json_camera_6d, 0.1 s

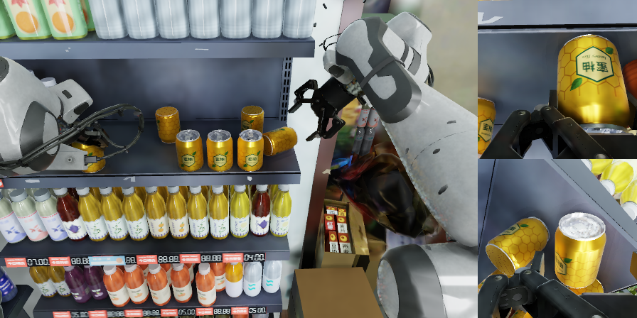R 161 -88 818, -55 52 65, 46 84 -29, 88. L -378 -31 770, -3 28 96, -100 -1 -2, 67. Camera 474, 0 -82 -57
{"right": {"position": [0.161, -0.088, 0.818], "rotation": [0.699, -0.136, 0.702, 0.455, 0.842, -0.290], "gripper": 0.088}, "left": {"position": [-0.378, -0.031, 0.770], "rotation": [-0.005, 0.961, -0.277, -1.000, -0.013, -0.025], "gripper": 0.067}}

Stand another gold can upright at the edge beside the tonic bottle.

{"right": {"position": [0.160, -0.088, 0.816], "rotation": [0.700, -0.132, 0.702, 0.451, 0.844, -0.291], "gripper": 0.089}, "left": {"position": [-0.380, -0.033, 0.776], "rotation": [0.026, 0.959, -0.283, -0.999, 0.019, -0.026], "gripper": 0.027}}
